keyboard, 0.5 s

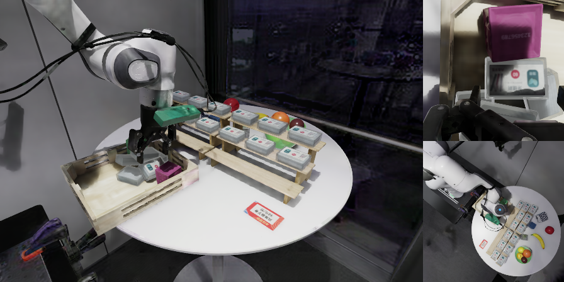R -178 387 592, -14 99 -8, -65 -16 -75, 83. Camera 453, -1 49 87, 100 1 0

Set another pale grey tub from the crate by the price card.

> f4
